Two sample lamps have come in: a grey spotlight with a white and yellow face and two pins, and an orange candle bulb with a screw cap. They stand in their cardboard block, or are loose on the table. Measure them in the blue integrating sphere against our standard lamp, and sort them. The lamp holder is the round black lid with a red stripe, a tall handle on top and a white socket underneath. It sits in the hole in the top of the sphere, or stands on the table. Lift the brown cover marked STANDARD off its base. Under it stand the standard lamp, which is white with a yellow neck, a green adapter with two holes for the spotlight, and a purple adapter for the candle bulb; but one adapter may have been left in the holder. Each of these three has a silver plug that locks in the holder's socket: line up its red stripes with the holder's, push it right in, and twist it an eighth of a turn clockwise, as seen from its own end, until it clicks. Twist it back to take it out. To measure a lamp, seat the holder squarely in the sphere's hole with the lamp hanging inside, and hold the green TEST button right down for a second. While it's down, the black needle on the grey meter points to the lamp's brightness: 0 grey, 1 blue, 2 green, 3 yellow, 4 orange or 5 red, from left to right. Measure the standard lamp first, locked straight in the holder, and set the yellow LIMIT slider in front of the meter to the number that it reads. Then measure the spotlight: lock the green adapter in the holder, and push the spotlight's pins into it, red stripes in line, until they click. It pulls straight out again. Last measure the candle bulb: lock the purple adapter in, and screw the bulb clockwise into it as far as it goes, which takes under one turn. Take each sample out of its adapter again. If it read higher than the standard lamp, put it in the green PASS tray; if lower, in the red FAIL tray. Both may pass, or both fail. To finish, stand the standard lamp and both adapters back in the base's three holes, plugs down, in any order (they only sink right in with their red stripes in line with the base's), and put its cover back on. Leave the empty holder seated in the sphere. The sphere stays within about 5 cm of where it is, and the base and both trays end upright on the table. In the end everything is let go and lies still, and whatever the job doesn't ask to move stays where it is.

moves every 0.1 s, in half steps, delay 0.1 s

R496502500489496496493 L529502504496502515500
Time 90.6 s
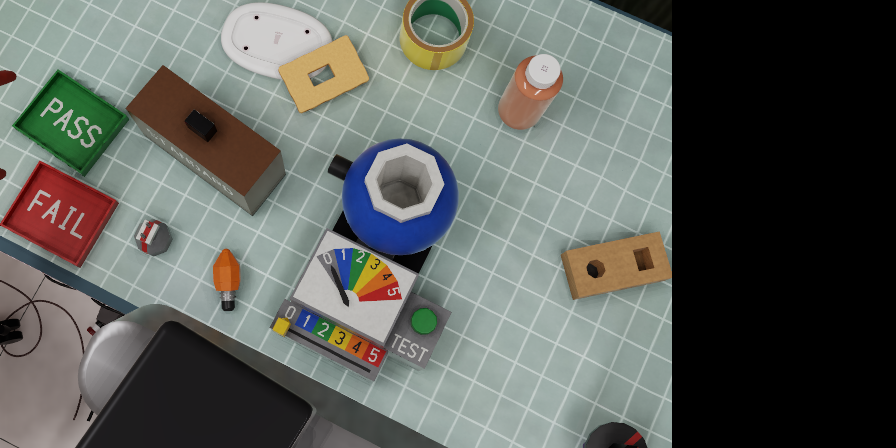C578 R593729233488570571537437568102e574664154 L405724329562573531521447582101e364657260

R492506502479494493493 L557504507495502531500
R492506502474492493491 L578500508494504532500
R491508500474492493494 L578500508491504531500
R491508500474492493493 L578500508491504531500
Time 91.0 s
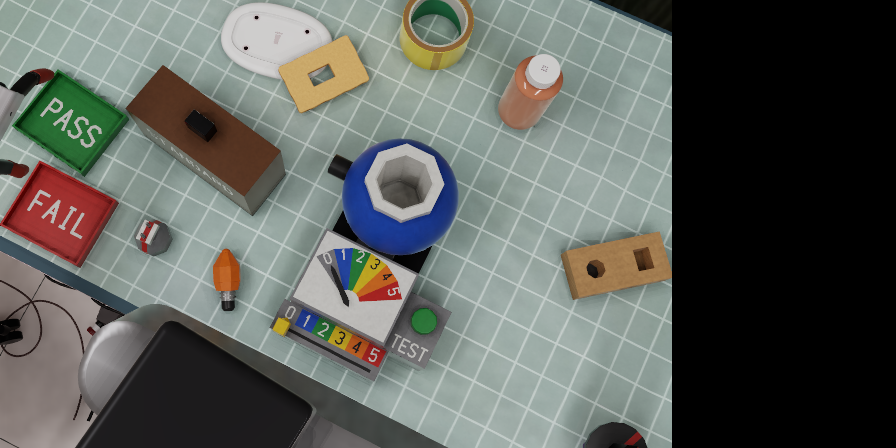C578 R591730233489580559531446578092e575658155 L416726331543586528534456583101e368652265

R489508501475492495495 L580500507490504529500
R496504500485496496500 L555500504493504517500
R496504500485496496494 L555500504491506513500
R496508500479494495494 L558506509489504523500
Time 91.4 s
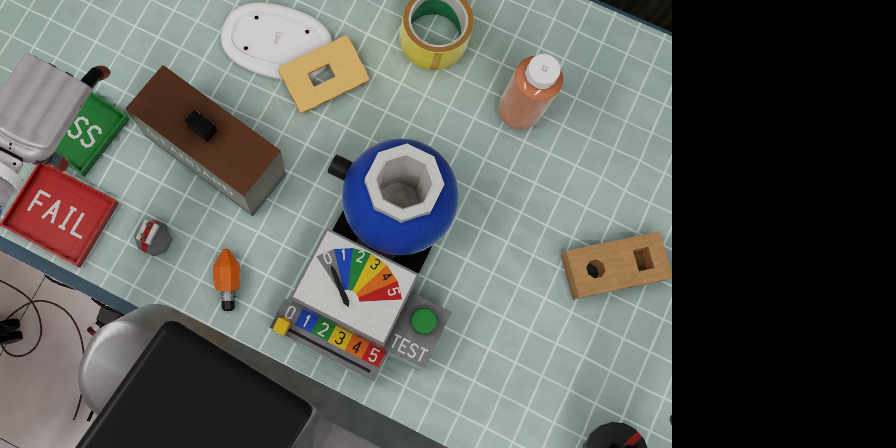C578 R590731234490589545525458587083e576649159 L429727333524595521544470585101e377646274

R495504503484494495500 L565498506491506518500
R494504501485496496494 L565500506488508512500
R493506499482496495494 L567504509486508516500
R494504501482494495500 L572500509486510516500
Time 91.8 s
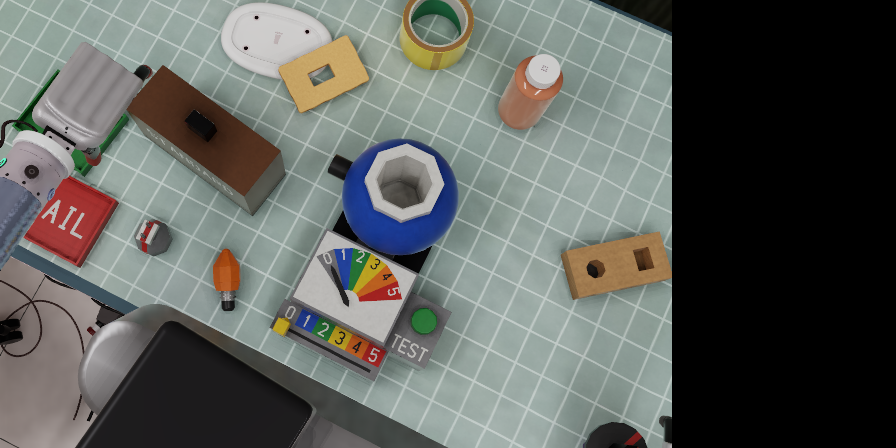C578 R589732234492593535520467592075e576643161 L440728334513598513551482584101e386641280

R493506499482494495494 L569500508485510514492
R495506498481496494494 L558502509487508513492
R496506500485496496500 L551502508489506510500
R496502500490498498500 L531502505494504505500
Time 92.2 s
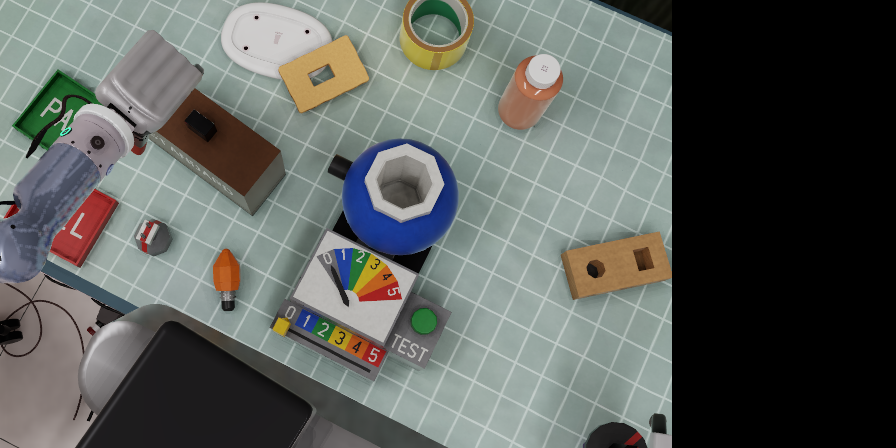C578 R587732234495597523516478596068e575637164 L453729335503600503557496582094e398635284

R497504499489496496494 L517512503497502504479
R496506500487496495494 L509524500497500504479
R496504500487496495500 L509526500496500502493
R493502499488498499500 L505520502
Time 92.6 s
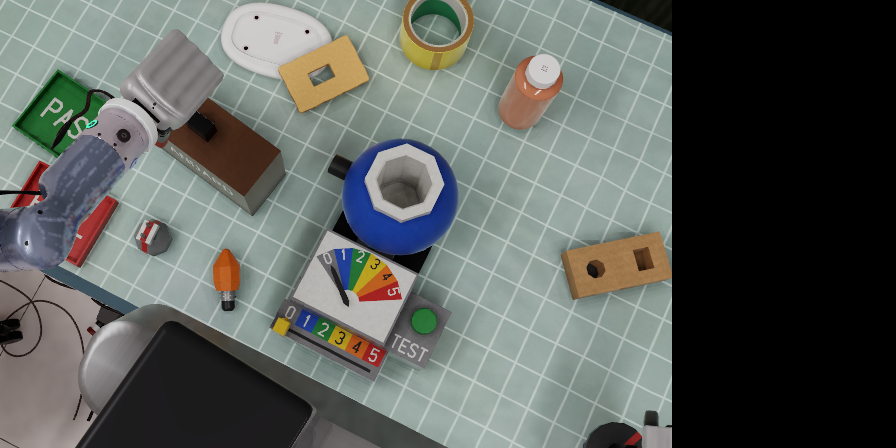C578 R586733234497599514512487598062e574633167 L457732336501600500559500581072e403636286

R497504499487498497494 L503516501499502503480
R497504499487496497494 L500516500501502502480
R496504500489496496500 L500514500500500500494
R496504500489498496500 L497516499
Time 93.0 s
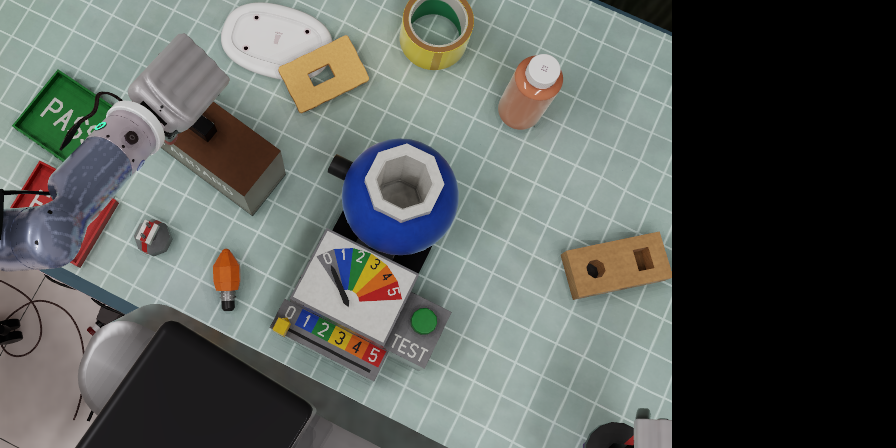C578 R586734235499600507510493599056e573630169 L458734336500600500559500581052e404638287

R495504498490498498500 L498512501
L498508501
hold
hold
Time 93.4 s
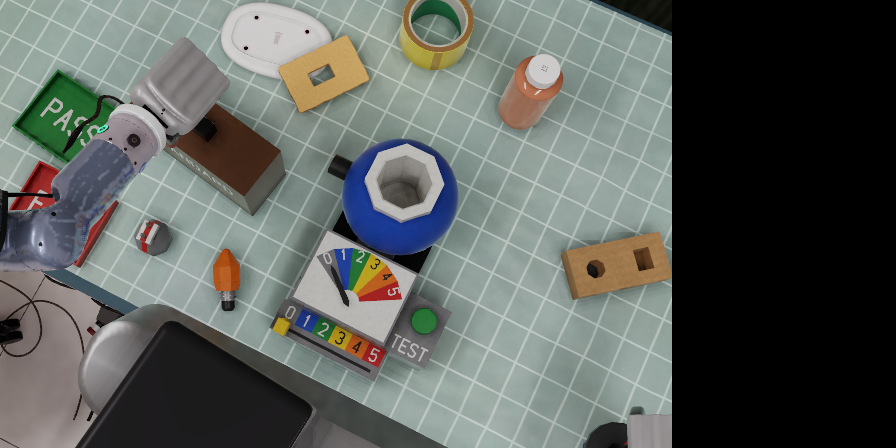C578 R585734235501600502508498600056e573629171 L458736336500600499559500581052e404640288

hold
R502522499 L498520501
R504538498 L500534500
R503542496 L501536497500500500500
R503534496501502502500 L502528499
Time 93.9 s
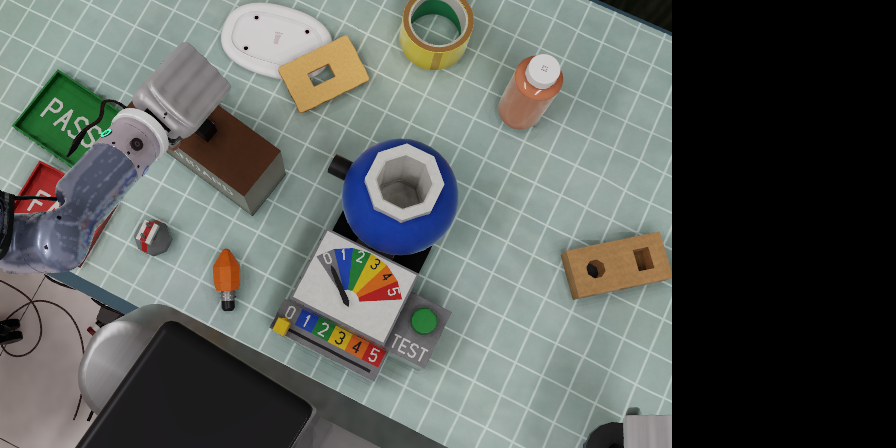C578 R586739234501600501508499600056e574633172 L458740336500600500559500581052e404643288

R502522499 L502518499
R500518500 L500514500
R500516500 L500512500
R499516498 L498514501
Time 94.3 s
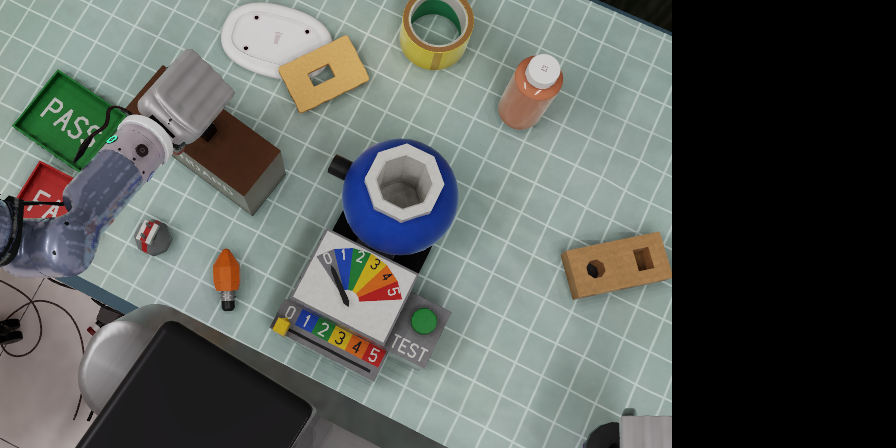C578 R586744234500600502509498600056e576638172 L458744336500600500559500581052e405648289

R502516499 L500512500
R500516500 L500512500
R500514500 L499512498
R500512500 L500508500
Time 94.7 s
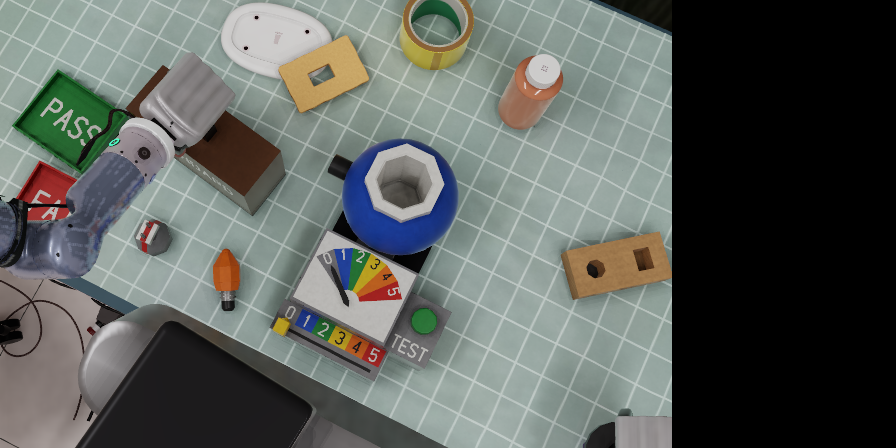C578 R586746234500600502509498600056e577641172 L458746336500600500559500581052e405650289

R502506499500502500460 L500504500503500501460
R501502497500502500460 L500502500503500501460
R500500500500500500476 L499502498500500500480
R500500500500500500480 L499500498498500501486
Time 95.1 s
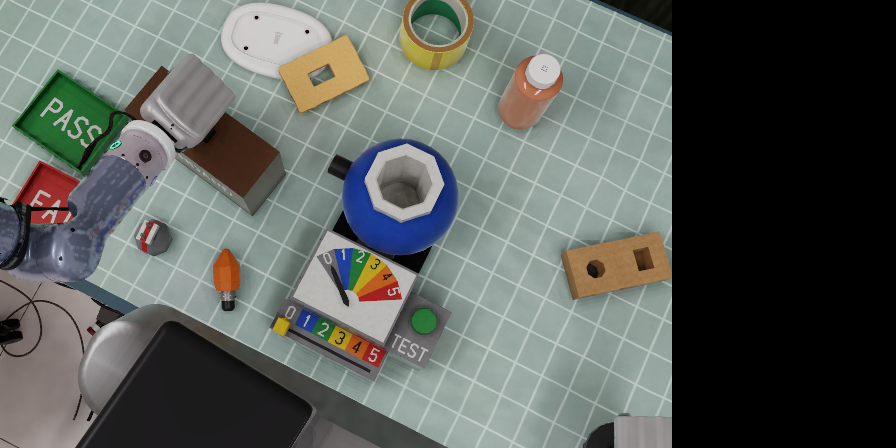C578 R586747234500600501509498600025e577642173 L458747336500600501559499581019e405651289

R500500500500500500480 L501500497498500501486
R500500500500500500480 L502500499500500500486
hold
hold
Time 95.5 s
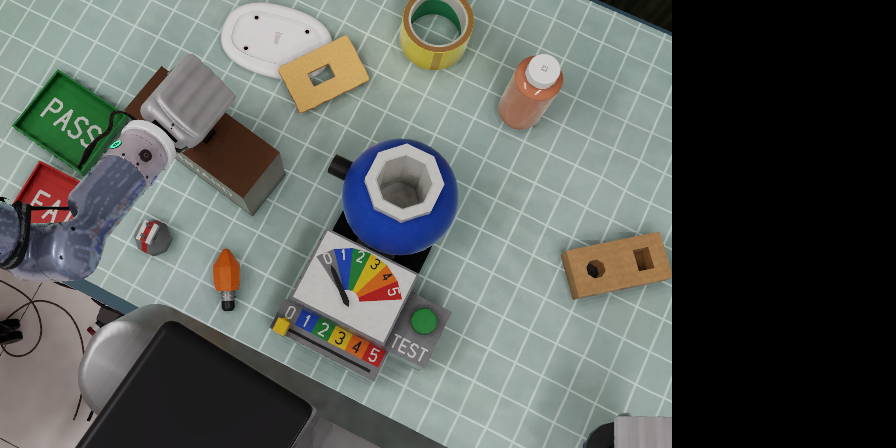C578 R586747234500600502509498600025e577642173 L458747336500600501559499581019e405650289

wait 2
L500492500
L498482501
L498456501
L499436503
L503420505
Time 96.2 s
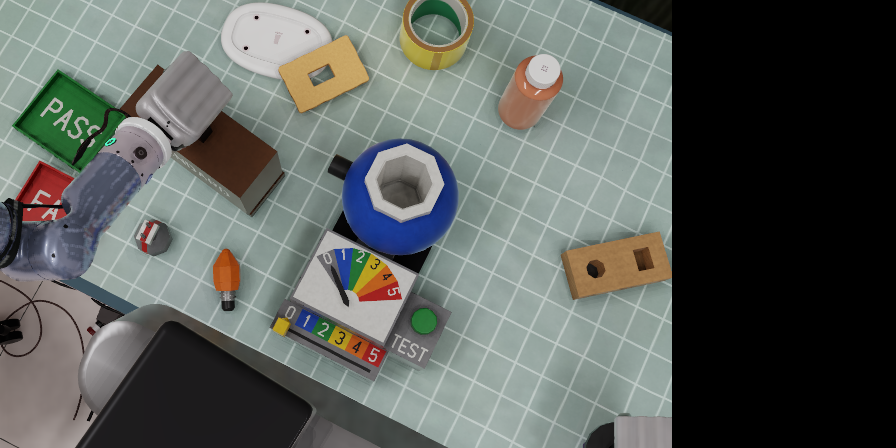C578 R586747234500600502509498600025e577642173 L457740335500600500559500581019e405643288

L501414506
L499412507
L496414511
L478442531502494499490
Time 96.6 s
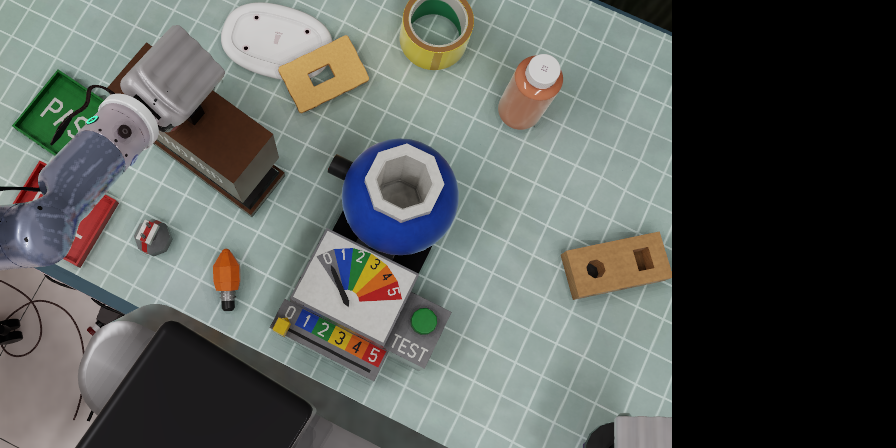C578 R586747234500600502509498600025e577642173 L457726336500600500559500581019e403631285

L460468551502490499490
L453482554503488501490
L451488555503488501490
L450496556500488500490
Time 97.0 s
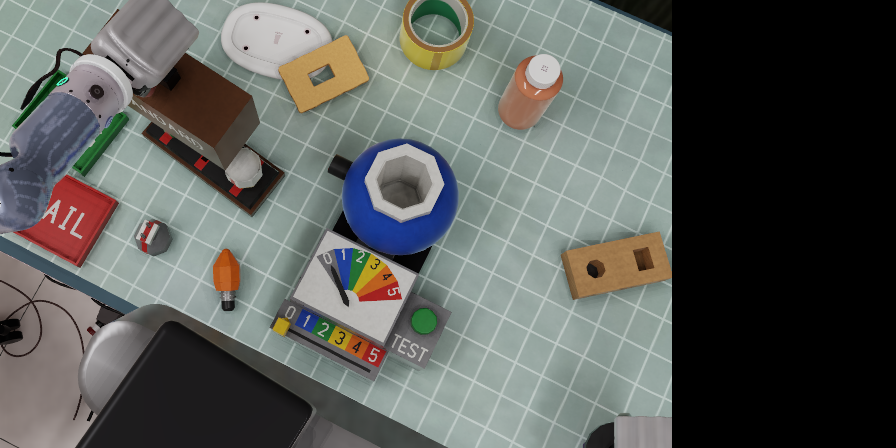C578 R586747234500600502509498600025e577642173 L449720345500600501553499585019e400625281

L446498558500488500490
L449496559502488499490
L449496559503488501490
L448498557501490502490
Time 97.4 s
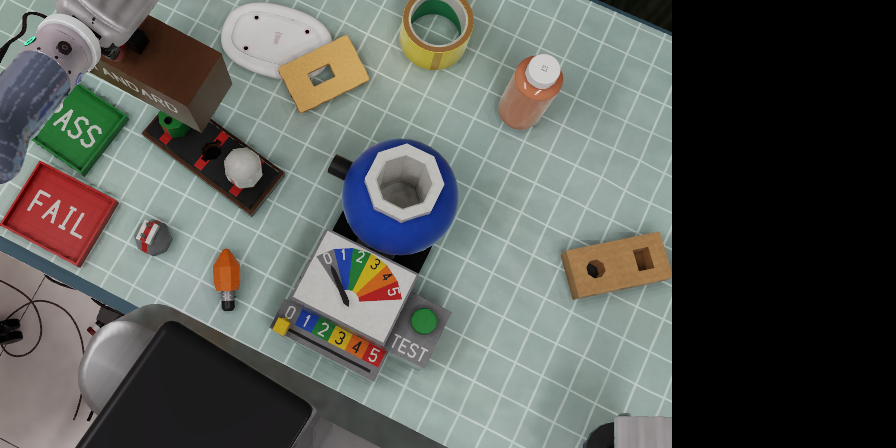C578 R586747234500600502509498600025e577642173 L440719356500600501546499589019e398626281

L450498556500490500490
L448498557500488500490
L450498556500488500490
L450498556500488500490
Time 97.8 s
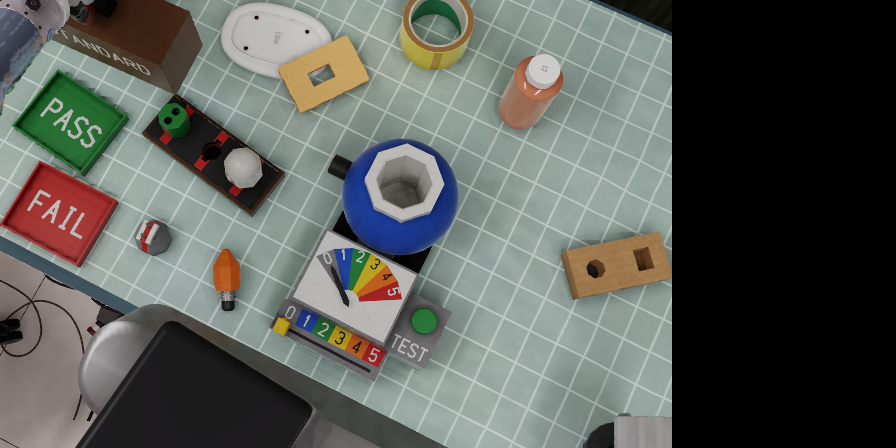C578 R586747234500600502509498600025e577642173 L430719367500600500540500592019e398628282

L448500557500488500490
L450500556500488500490
L460526545500490500490
L471550532501494502490
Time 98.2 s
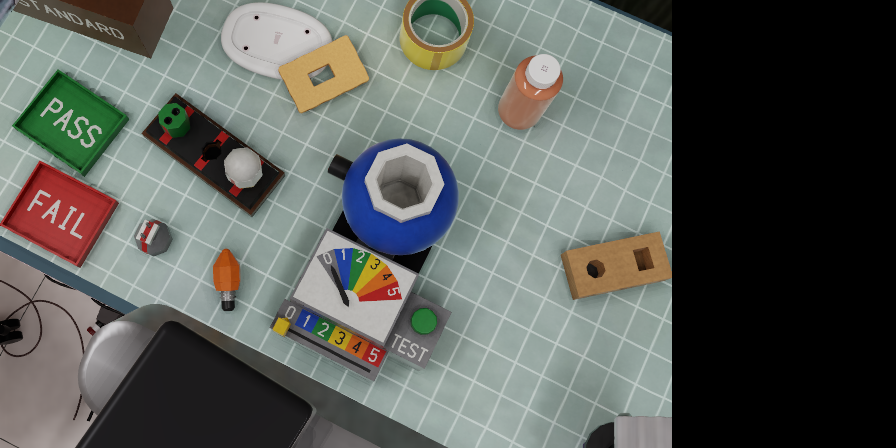C578 R586747234500600502509498600025e577642173 L419720379500600501531499595019e399635284

L481556520
L493558512
L497564508
L502568499
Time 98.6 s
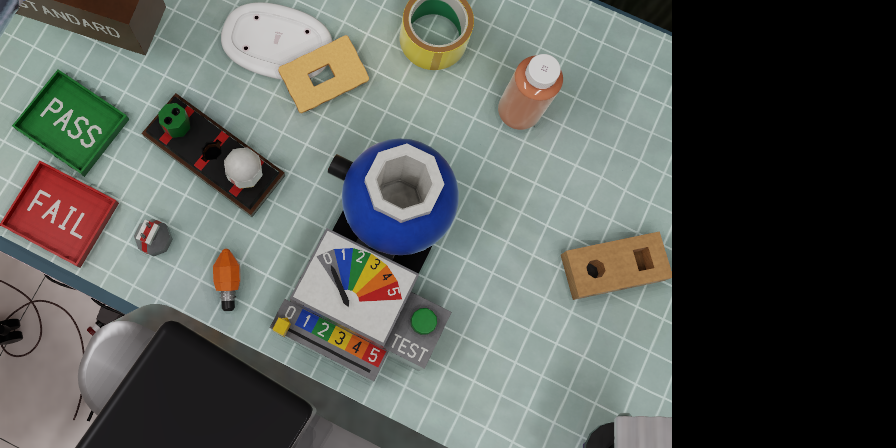C578 R586747234500600502509498600025e577642173 L417734381499600500531500595019e399646287

L501542502
L500530504
L498530505
L498534501
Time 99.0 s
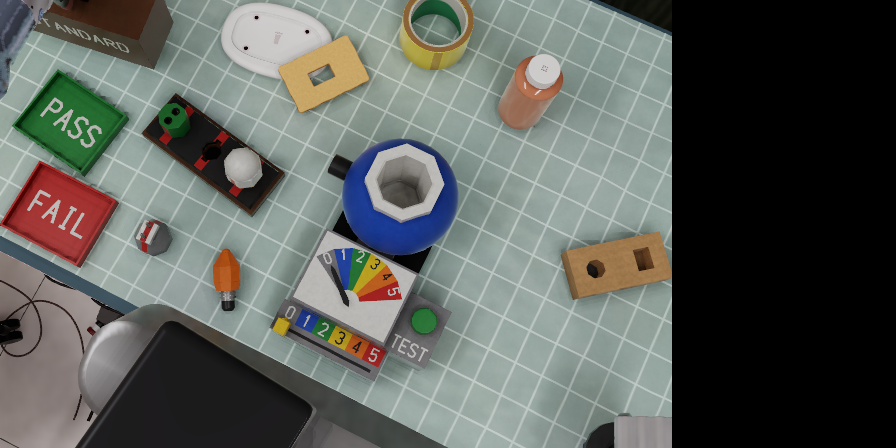C578 R586747234500600502509498600025e577642173 L417743381499600500531500595019e399655287

L499526503
L498520505
L497516504
L499510503
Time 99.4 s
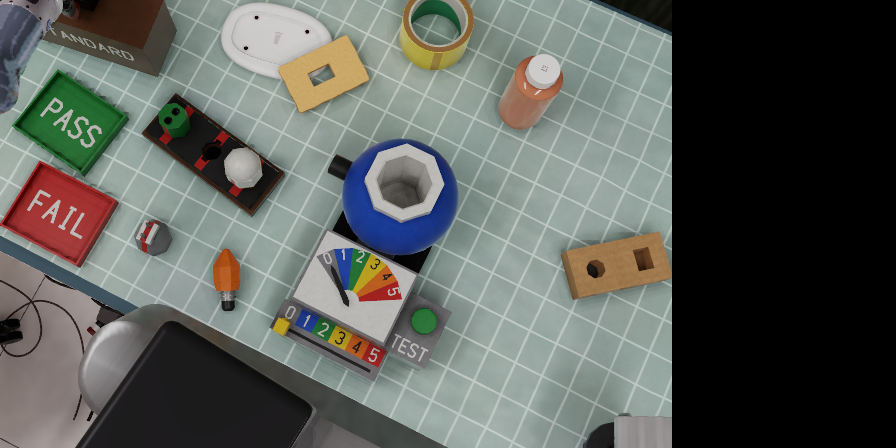C578 R586747234500600502509498600025e577642173 L417747381499600500531500595019e399660287

L499508503
L499510503
L497512504
L497512504
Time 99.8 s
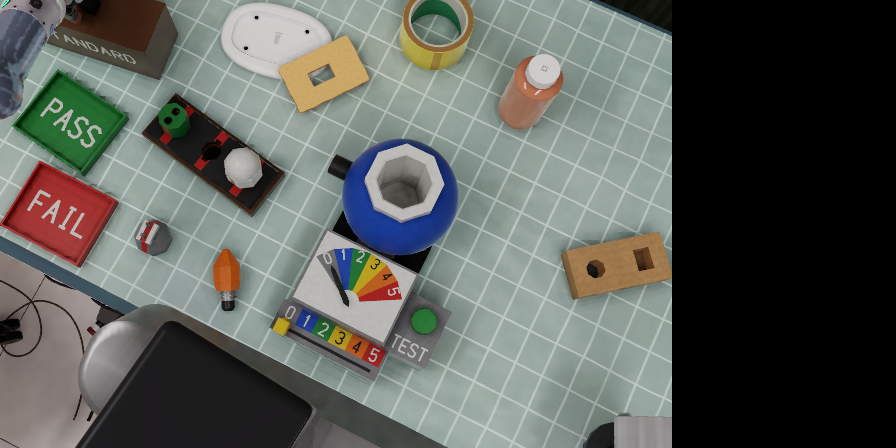C578 R586747234500600502509498600025e577642173 L417750381499600500531500595019e399663287

L497504504502498499536
L498500501502498499536
L498498501500498500523
L498500501500500500506
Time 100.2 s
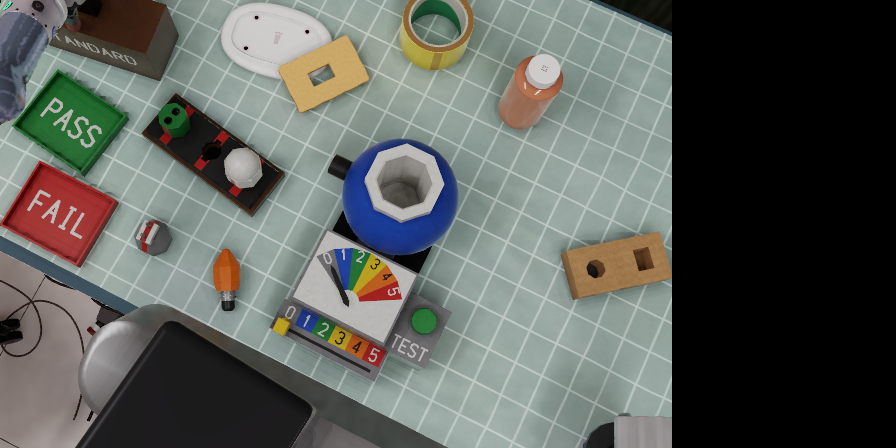C578 R586747234500600502509498600025e577642173 L417751381500600500530500595043e399664287

L499496503
L497498504
hold
hold
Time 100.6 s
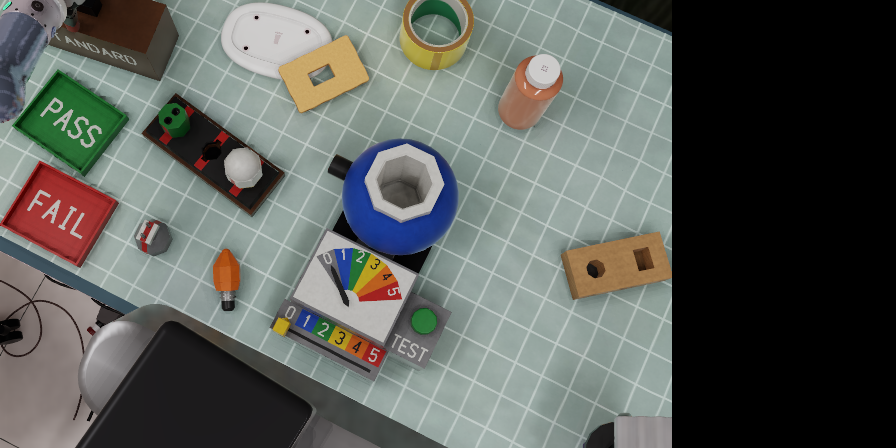C578 R586747234500600502509498600025e577642173 L416751382500600501530499595044e399664287

hold
hold
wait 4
R500474500 L508462489500496496500
R502446499 L515422481500494491500
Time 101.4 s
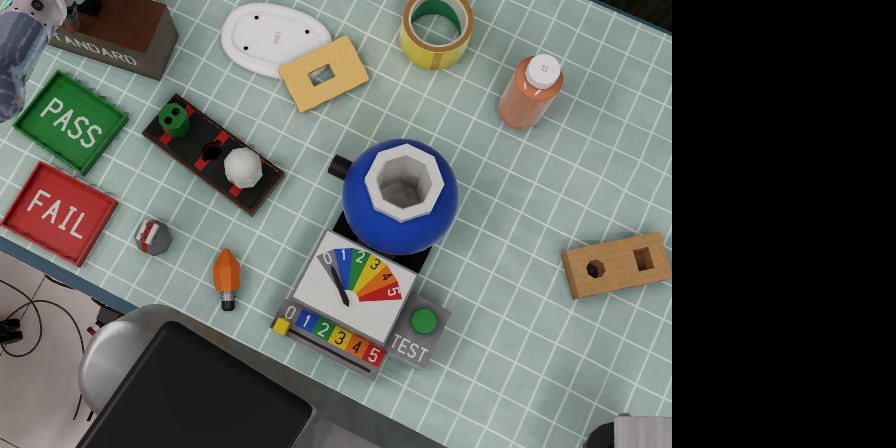C578 R586747234500600501509499600025e577640173 L417750381501600500530500596044e399663287

R494436514504508503490 L526426471505488487500
R480442528504516504490 L533456459505484482500
R477454529505516506490 L536484455500488482500
R477470534507520510490 L534480461502486481500
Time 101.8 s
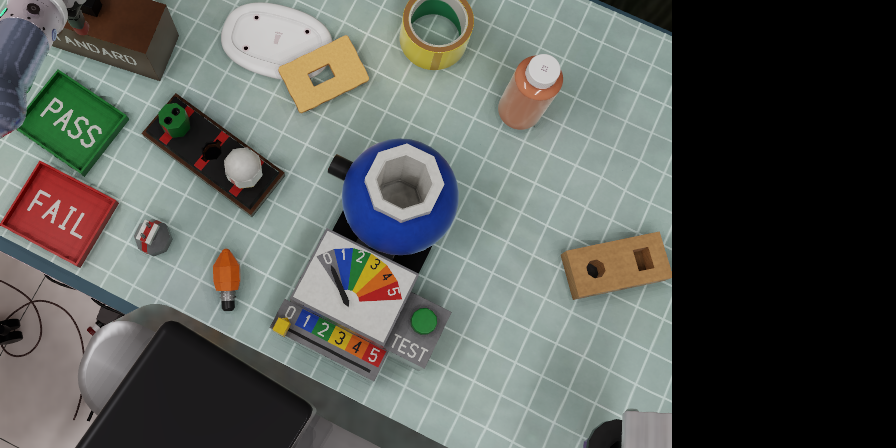C578 R583735237496600503518498598025e574632174 L425739373513599502521495598045e397649287

R475482539507526510490 L540474455503484479500
R474488537507522510490 L538480459503488483500
R479490544507522510490 L538478459503488483500
R485490552507526510490 L540476454503484479500
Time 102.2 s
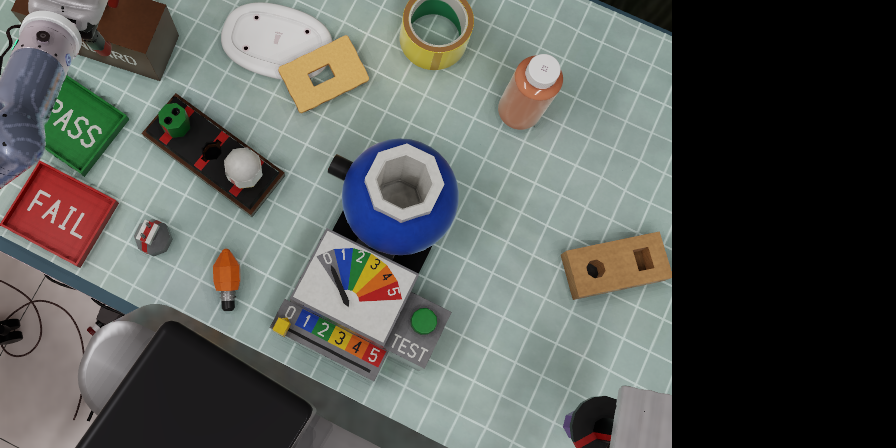C578 R579733242491599507533497594025e573631180 L432735366525597505511492599045e397645286

R485488550509522509490 L538480459502486481500
R479488548507520510490 L538478459500488482500
R472488552506524513490 L542476455499486480500
R469488551507520510490 L540478458498488483500
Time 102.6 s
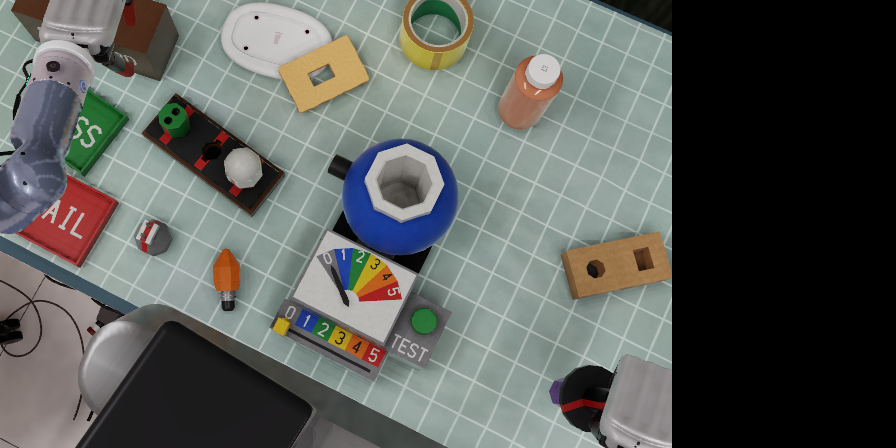C578 R576732251485598513549496587025e573633189 L440731357538592509499490600045e397644286

R465488542508520512490 L539480456495490480505
R459486538507522514490 L542478450491490478505
R459486534504518513490 L539478456493492481500
R457484526504518518490 L540478458491494482500
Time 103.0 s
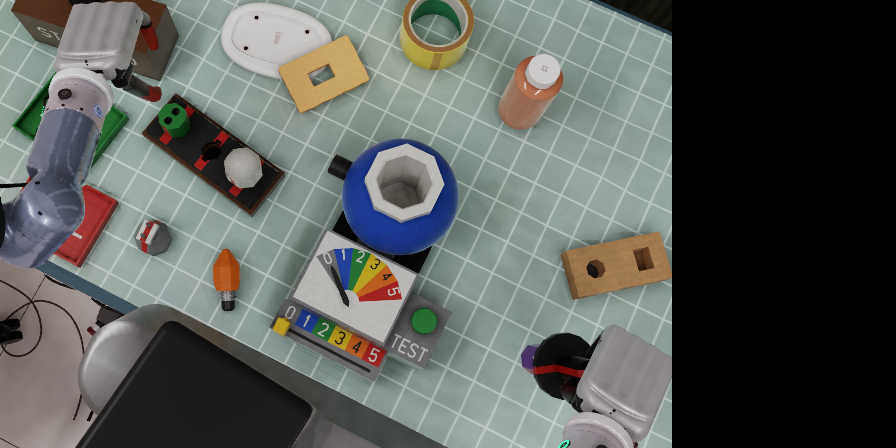C578 R567729260478595520563499578025e570634200 L450726346552585509490496599046e398642286

R455482522506520521490 L541478453487494478500
R462484519506516517490 L535480463488496481500
R463482516503514521490 L532480462487498482500
R459480516504516527490 L540478454482498478500
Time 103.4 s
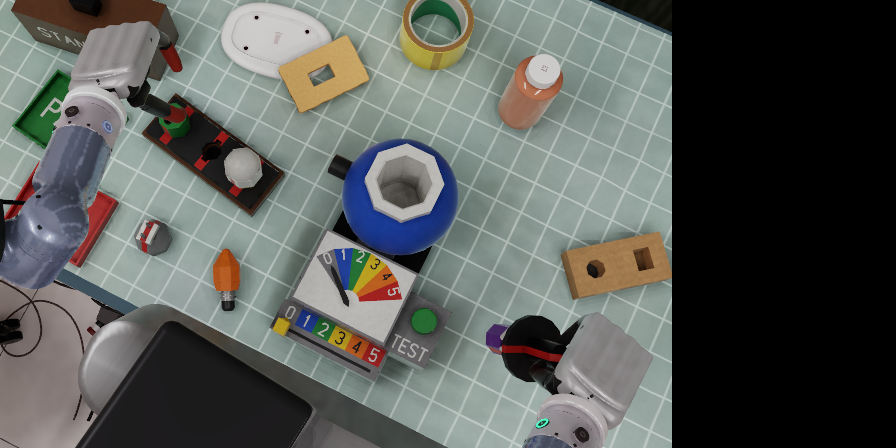C578 R560727263468591525572506570025e568632203 L456723339562578504487506599046e397639285

R468480516505510520490 L531482464488500484500
R470480517504508522490 L530482465485500483505
R466476521504510531490 L539480456480500477505
R463470525505510538490 L545478451476504474500
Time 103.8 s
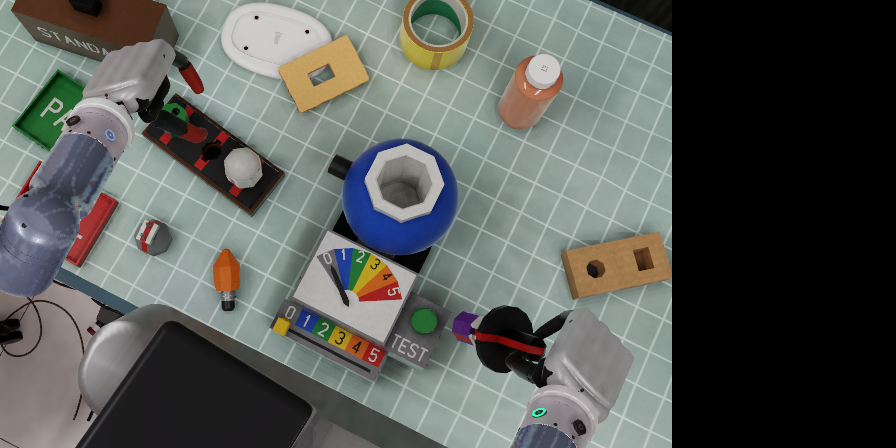C578 R553724265455584530575518564025e567628201 L464719331573568496488519597047e396635284

R465470524506508539490 L541478453475504477500
R468470525506506539490 L537478457473504478500
R469470524506504539490 L540478458473508478500
R469470524506506539490 L537478462475506477505
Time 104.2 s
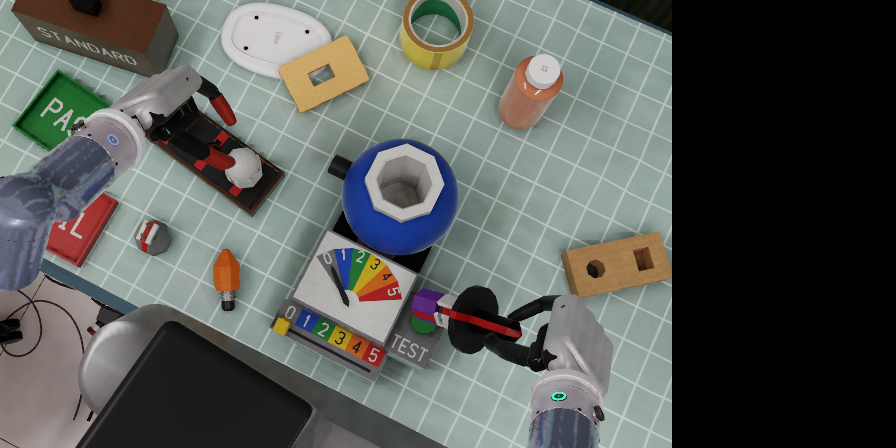C578 R545718270433565535569538561025e567623193 L474715319584550479498541591048e392631280

R469470522506506539490 L537478462474506475505
R469470522506506539490 L534480461473508478505
R469470524507506541490 L536478464473506478500
R469470524507506541490 L536480464472504476500
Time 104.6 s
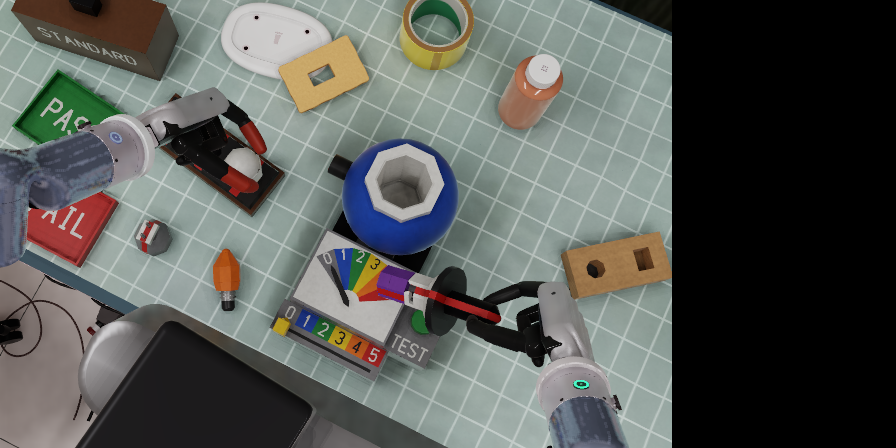C578 R538712274419544538558554561025e568623188 L482710311589531467511557582050e390628278

R469470524507508541490 L535482463474506475500
R468470525505508542490 L535482463473506478505
R471472523504508540490 L531484467474504479505
R483480515503508528490 L522486482483500484500
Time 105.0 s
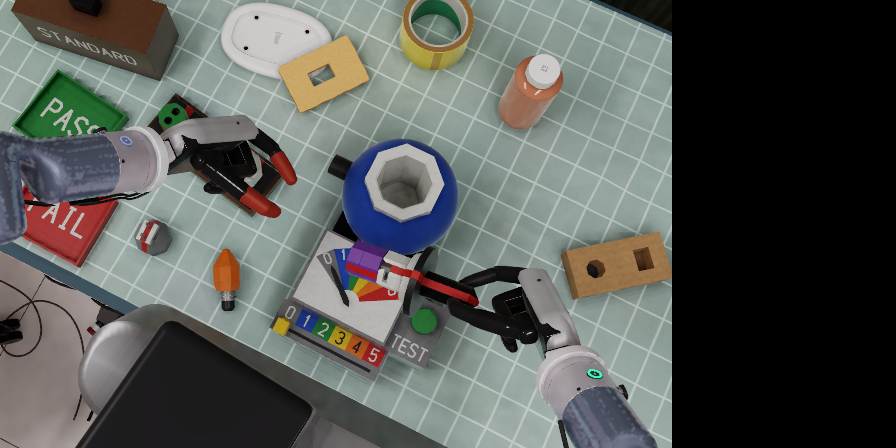C578 R533708277412522541545564562025e571628186 L489707303590512458524566571052e390627278

R489488510502504517490 L519494488489498492500
R488490508503502514490 L522496485493500495500
R488490508503502514490 L522496482494502496500
R492492506501502511490 L517498485496502497500
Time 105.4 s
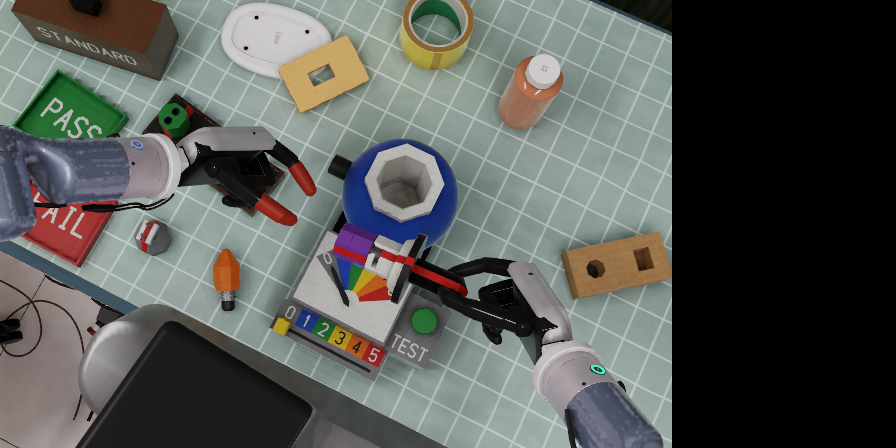C578 R530705279411510544538569562025e574634184 L493705300591503458528570566052e391629279

R495492507500502509490 L514498488496500497500
R494492505501500506490 L512500488497502499500
R494494505502502508490 L512502488497502499500
R494494505502502508490 L511500490496502497500
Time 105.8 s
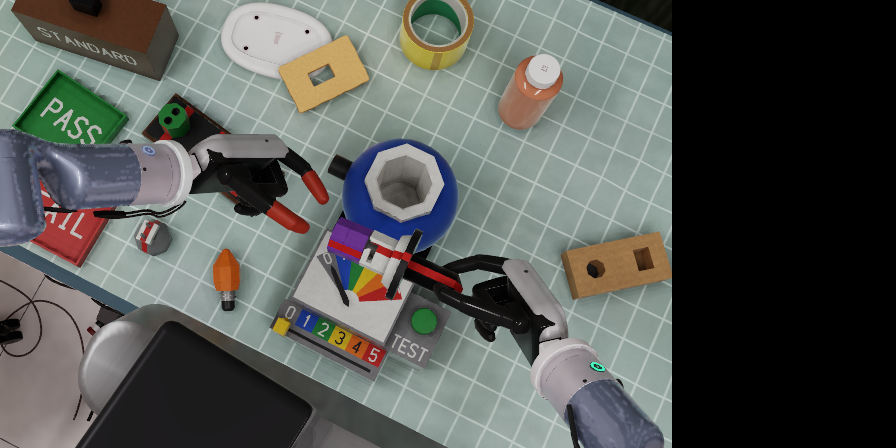C578 R529704280411505545534571562025e575637184 L496705298591500458530571564052e392630280

R496492504502500508490 L510500488
R496492506 L506498495
R499496503 L502502495
L499504498
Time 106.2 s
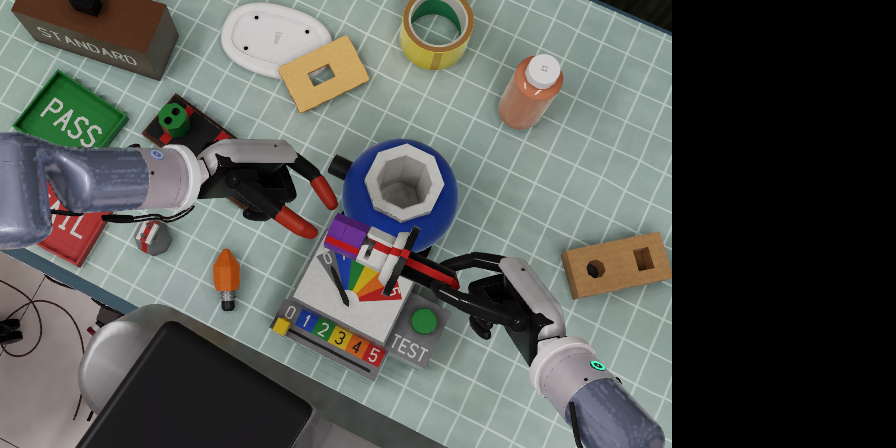C578 R528704280411501545532572562025e576639183 L498704297590498457531571563052e393630281

hold
hold
hold
hold
hold
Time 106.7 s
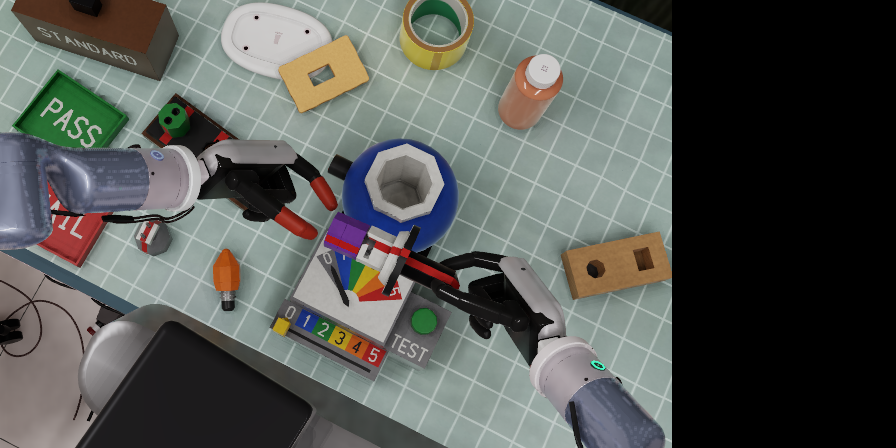C578 R528703280411501545532572562025e576639183 L498705297590499457531571563052e393630281

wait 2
L508500489
L513498480498498501500
L512500474
L511500481500500500500
L509498487
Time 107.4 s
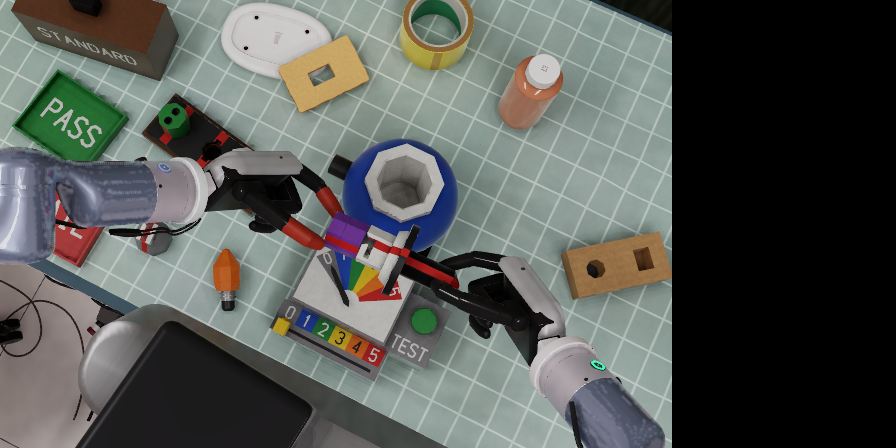C578 R528703280411501545532572562025e576639183 L500704293591498459530572562052e395630281

L509500491
L513498494
L513498491
L513498491
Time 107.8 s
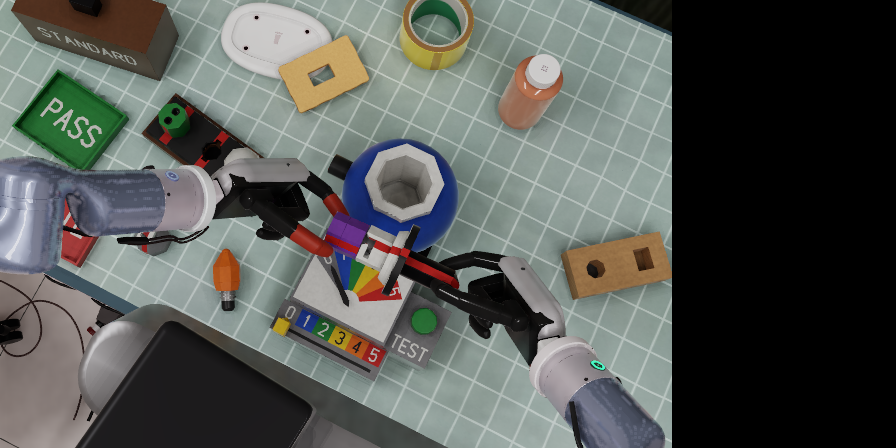C578 R528703280411501545532572562025e576639183 L502705292591498459530572562052e395632282

L510500493
L505498497502502499460
L502498499500500500460
L502498499500500500470
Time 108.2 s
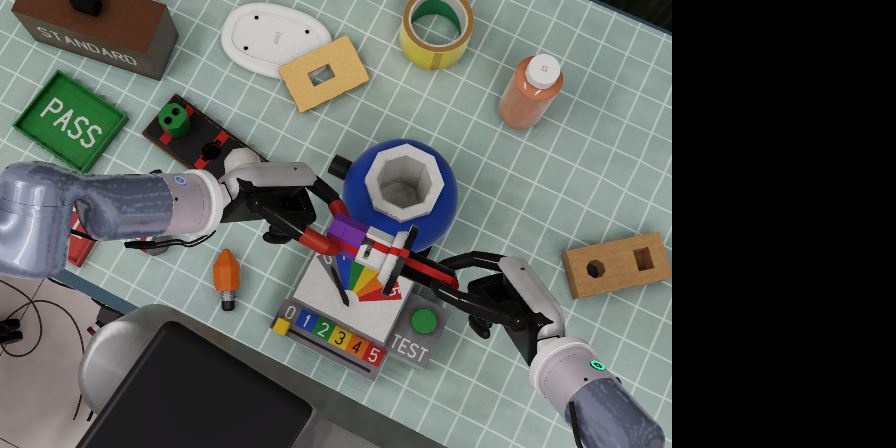C578 R528703280411501545531572562025e576639183 L503705291591498458530572562035e396633283

L502498499500500500470
L500498500500500500470
hold
hold
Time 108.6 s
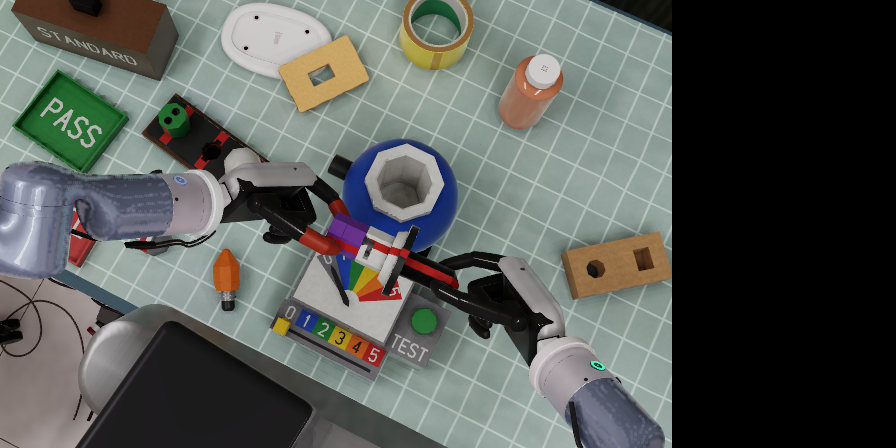C578 R528703280411501545531572562025e576640183 L503705291591498459530572562035e397632283

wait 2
L500500500487500506490
L499500498472500512490
R502498504 L499496503464494513490
R502498504 L501498502461492515490
